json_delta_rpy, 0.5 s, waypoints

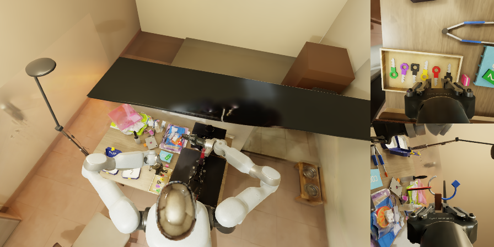R 573 -28 305, 44 88 -15, 20 6 98, 17. L 378 137 43, -4 -17 -99, 98 -22 0, 25. Camera -101 -20 1455, 56 -2 -83, -2 -100 1

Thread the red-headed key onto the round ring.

{"right": {"position": {"x": 0.1, "y": 0.0, "z": 0.1}, "grip": 0.01}, "left": {"position": {"x": 0.9, "y": -2.8, "z": -22.0}, "rotation": {"roll": 0.0, "pitch": -0.1, "yaw": -0.2}}}
